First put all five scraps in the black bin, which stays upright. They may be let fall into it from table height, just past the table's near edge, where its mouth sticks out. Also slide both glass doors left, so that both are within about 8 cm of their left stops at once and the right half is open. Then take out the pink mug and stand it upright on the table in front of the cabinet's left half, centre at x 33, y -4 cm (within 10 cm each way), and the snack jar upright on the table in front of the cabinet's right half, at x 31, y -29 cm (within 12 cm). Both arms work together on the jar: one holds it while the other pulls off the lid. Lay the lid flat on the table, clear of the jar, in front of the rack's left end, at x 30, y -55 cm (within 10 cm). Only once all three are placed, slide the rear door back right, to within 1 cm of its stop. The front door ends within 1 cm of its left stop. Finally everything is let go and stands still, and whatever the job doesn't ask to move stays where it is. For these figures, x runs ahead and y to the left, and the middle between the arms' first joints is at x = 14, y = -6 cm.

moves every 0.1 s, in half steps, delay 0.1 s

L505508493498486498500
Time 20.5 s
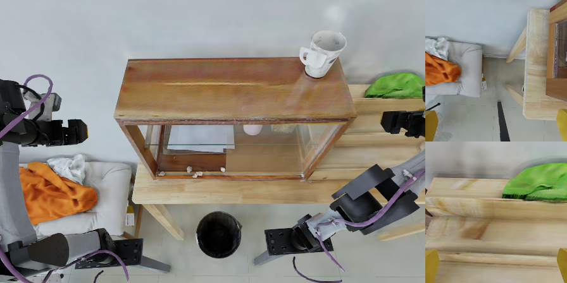C560 R628646357495554584600500506093 L394648341498587550600499505093

L510516486495470497500
L528530476493458495493
L541532468495450495493
L552534460497448496491
L552536460502446500494
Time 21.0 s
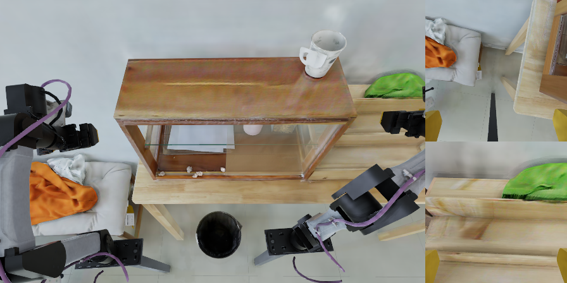C560 R628646357495554584600500506093 L401654337495590542598497519086

L550542462504448501492
L546544465509448502494
L543542470513450502491
L544542472517452503494
L544544475521454504491
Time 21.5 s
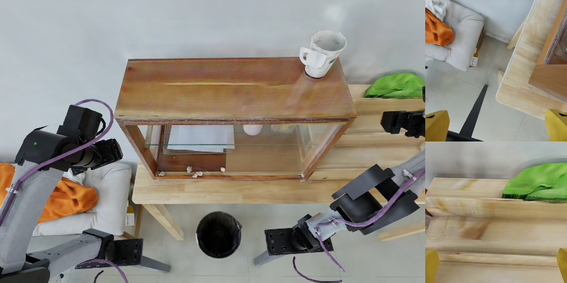C560 R628646357495554584600500506093 L416666329486591538592498538073

L545546477525456505494
L546548485529460505491
L549548489533460504493
L555554500540464505490
L564560506542466508493
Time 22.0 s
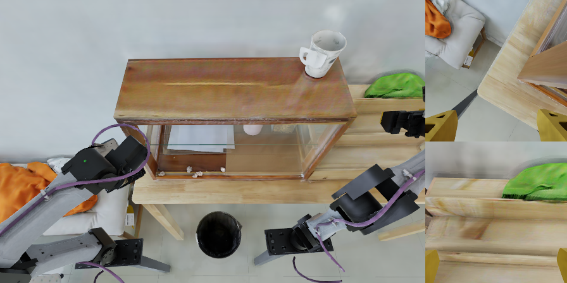C560 R628646357495554584600500506093 L430678323478587544586496551059

L573574523547468512488
L582580536553468512491
L579586554555470512489
L575588565553472512493
L542582572542472517492
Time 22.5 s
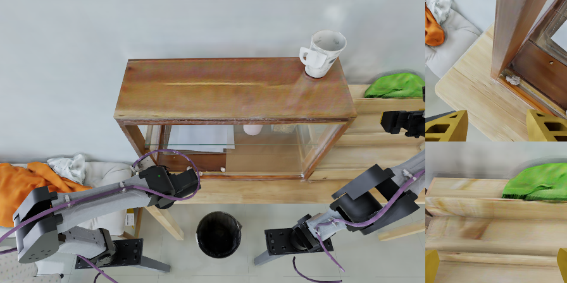C560 R628646357495554584600500506093 L448698327463573557579494561042

L517574570530474519495
L496538564521478514500
L476516557517478513500
L475494539512486510500
L484486523508492511500
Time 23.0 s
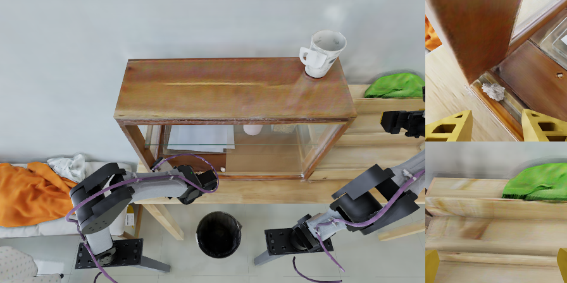C560 R628646357495554584600500506093 L450714336448564557570493572036

L490484512506498511500
L492484510506500511500
L489484508505500513500
L489486508505500513500
L489486506502500512500
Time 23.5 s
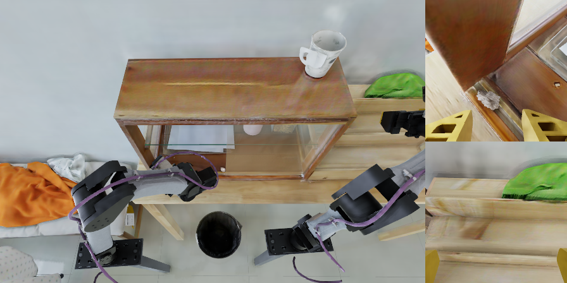C560 R628646357495554584600500506093 L450713338447562558568491573036

L486490501500500510500
L487492498498500509500
L491496498
L496498499
hold
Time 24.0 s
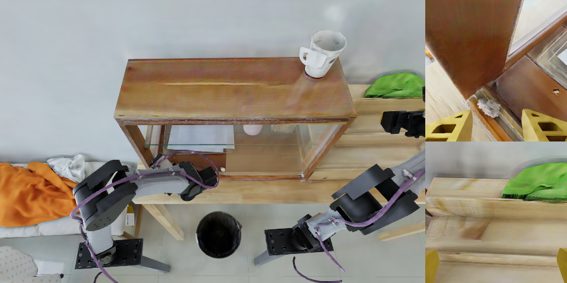C560 R628646357495554584600500506093 L448712339444559558569493572036

hold
hold
hold
L494510503498498502500
L487518505497496505500
L483524505495496507500
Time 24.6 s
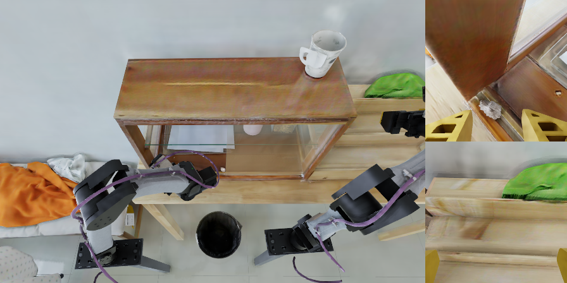C560 R628646357495554584600500506093 L448712339443559557568495573036

L485524507495496507500
L493520503497498505500
L498518502497500505500
L504512501
L505510503
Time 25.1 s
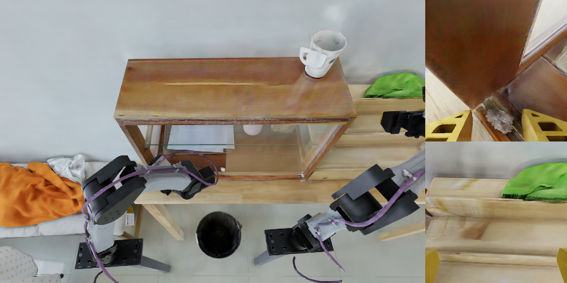C560 R628646357495554584600500506093 L445717340438558553566501575036

L505506503500502500495
L504506501500500498495
L504506501500500498495
L504506499500500498495
L502506500500500498495
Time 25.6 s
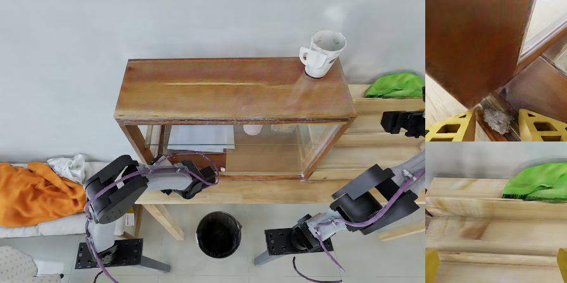C560 R628646357495554584600500506093 L445717340438557554566501575031

L502506498498500498495
L502506498498500498495
L502506498498500498495
L502506498498500498495
L502506498498500498495
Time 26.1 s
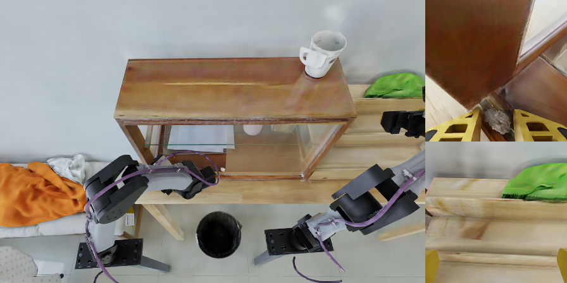C560 R628646357495554584600500506093 L445717340438557554566501575022

L507490495501502494495
L513476492502504491495
L518468488506508487495
L522460486509510482495
L520462486507508484509
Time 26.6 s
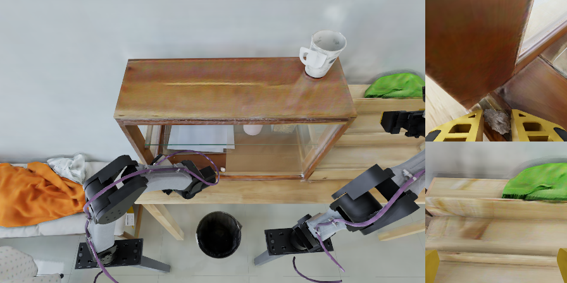C560 R628646357495554584600500506093 L446716340439557555567499574018

L512474488504506489500
L506486489501504494500
L504488491501504496500
L502488491501504496500
L502488491501504496500
L502488491
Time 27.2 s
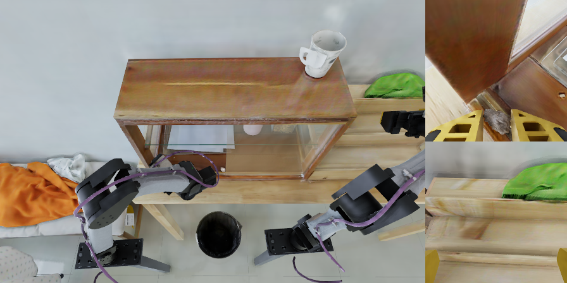C560 R628646357495554584600500506093 L447713339443559557568495573018

L503490495
L502496498
hold
hold
hold
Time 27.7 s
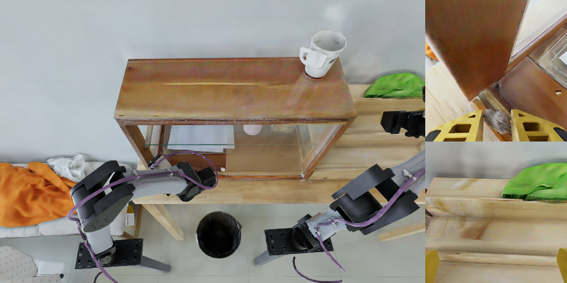C560 R628646357495554584600500506093 L448711339445559558569493572018

hold
L514500479500510500500
L529498458498522500500
L568502428490542500500
L595506411484556499500
L625518406477566498500
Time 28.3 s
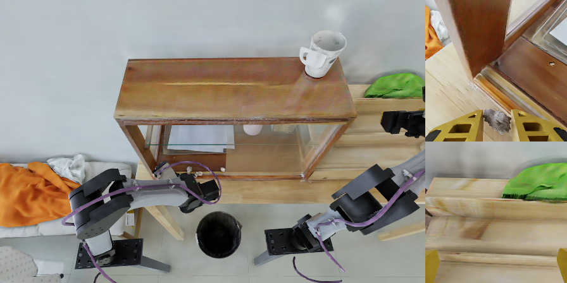C560 R628646357495554584600500506093 L454712330454561565580496560018

L635528406471568499500
L633528416471562499500
L634524424475558499500
L612522445481544497500
L586524458484534501500
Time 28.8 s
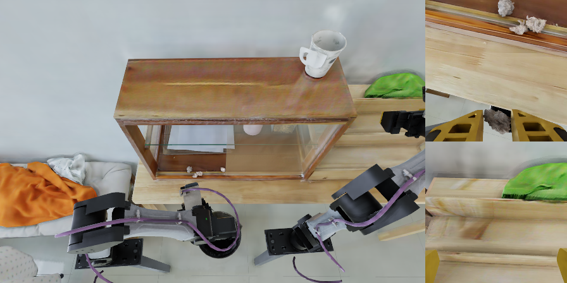C560 R628646357495554584600500506093 L479714311485571569598500521018

L551522480484524503500
L537516491484520503500
L528512497484520501500
L523508502484518499500
L515502505485516497524
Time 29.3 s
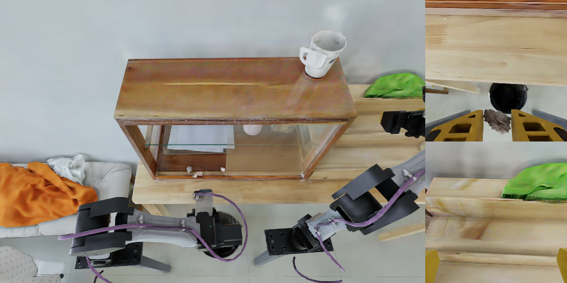C560 R628646357495554584600500506093 L486717306494578563600504504018

L506496511489512496524
L497490529493500493513
L492488546496492491500
L480480577498478488500
L468474602501468486500
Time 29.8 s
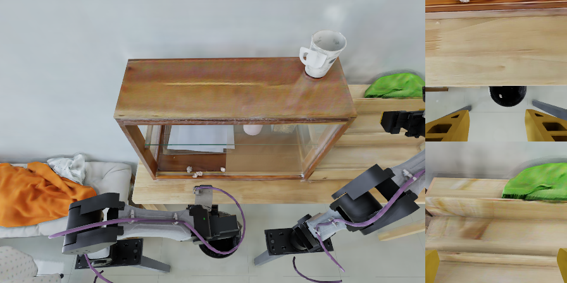C560 R628646357495554584600500506093 L484716309497581558600504500041

L460466621503460481500
L457462632502458479500
L462474625503460483500
L473484619504462487500
L495494593502472489500
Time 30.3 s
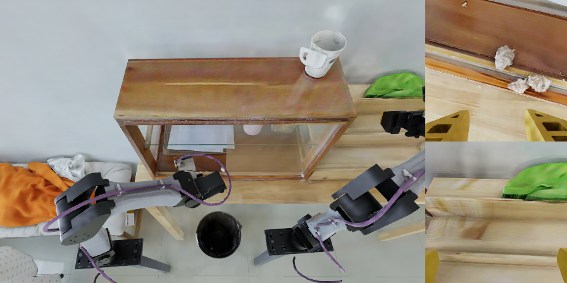C560 R628646357495554584600500506093 L472712332485581556596498528041

L501512571501480494500
L503522540498490498500
L509516525
L514508522
L514506522
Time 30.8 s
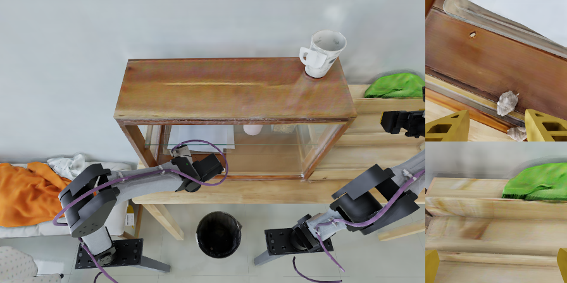C560 R628646357495554584600500506093 L470712340481582554593497537041

L514504522501496496500
L514504522501496496500
L512504518
L506504511
L505502505
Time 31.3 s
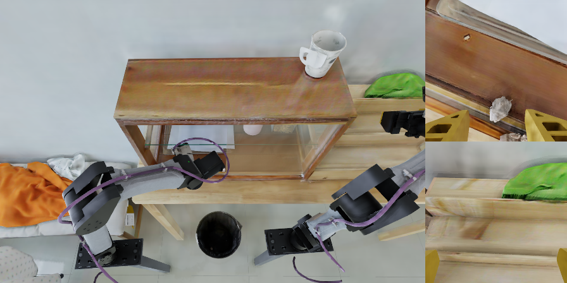C560 R628646357495554584600500506093 L471713342481582554593497538041

L505500503
hold
hold
hold
hold
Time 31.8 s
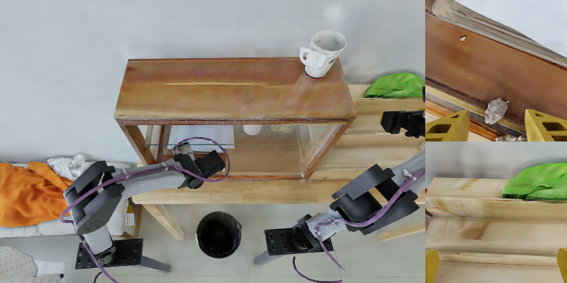C560 R628646357495554584600500506093 L472713343482582554592496538041

L498510500500498502500
L498518502498496502500
L499524504497496505500
L499524504497496505500
L498520502499498504495
L498516500499498504495
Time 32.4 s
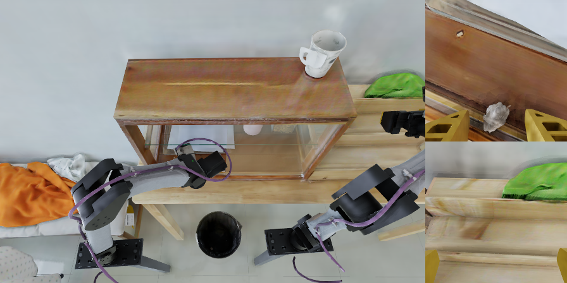C560 R628646357495554584600500506093 L472716343479582553592499538041

L498512500498498502495
L498512498498498502495
L496512499498498502495
L495512497498498502495
L495512495498498502495
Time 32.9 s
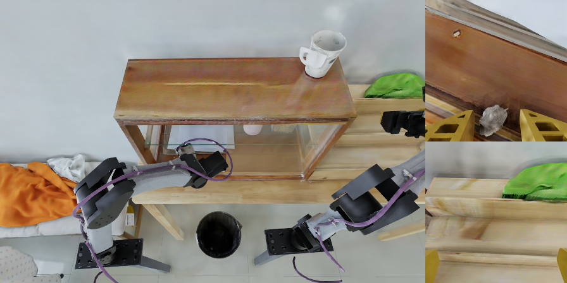C560 R628646357495554584600500506093 L472717344478582553592500538032

L495512495498498502495
L495512495498498502495
L495512495496498503495
L495512495496498503495
L497512494496498501495
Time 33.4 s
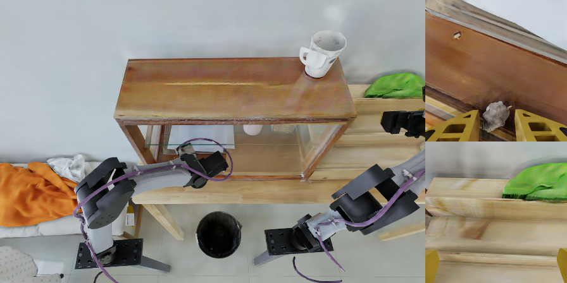C560 R628646357495554584600500506093 L472717344477582553592500539024

L497510493496500501495
L496510491496500501495
L498496488498500498495
L499480486499502494495
L501472482500504492495
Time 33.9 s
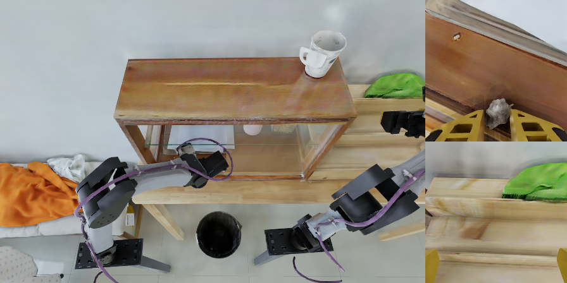C560 R628646357495554584600500506093 L472717344477581553592500540016

L502462479504504489495
L500464480504504489495
L499466484502504491509
L502466489505504495500
L502468491505504495500
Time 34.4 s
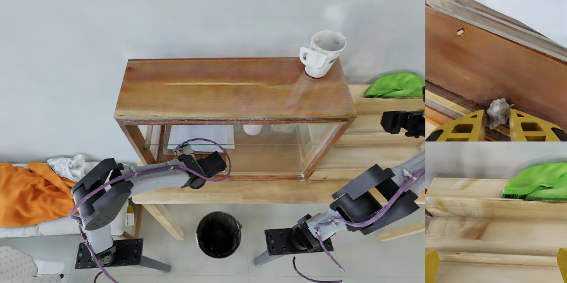C560 R628646357495554584600500506093 L472717343479583552592498540016

L502468491505504495500
L502468491505504495500
L503470493506504497500
L500478498506502499500
L496488501
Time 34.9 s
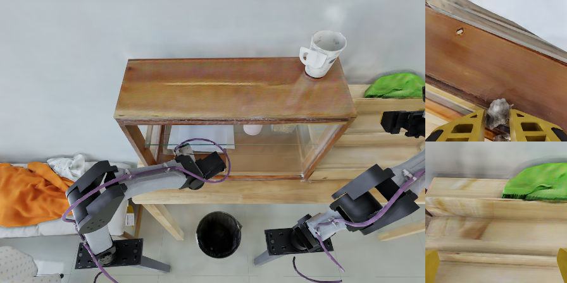C560 R628646357495554584600500506093 L473714342482583553592495539016

L492496501
L492498501
L492498501
L492498501
L494496503
